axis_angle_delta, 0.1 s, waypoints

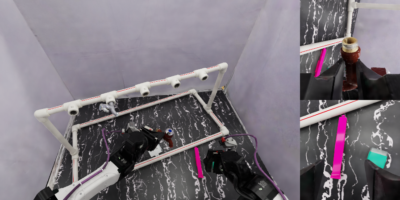R 206 -236 116, 79 7 -60, -1 -99 -13, 65. L 312 -3 199, 76 -54 -36, 22 -30 93, 20. Camera -41 55 844, 67 -3 -74, -7 -100 -3

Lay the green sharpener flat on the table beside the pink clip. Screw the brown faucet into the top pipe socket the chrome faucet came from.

right position: 0.5 3.3 3.8; rotation: 0.22 -0.73 0.65 13.7; gripper: 6.2
left position: 0.1 -0.2 4.6; rotation: -0.83 -0.46 0.31 10.4; gripper: 0.0
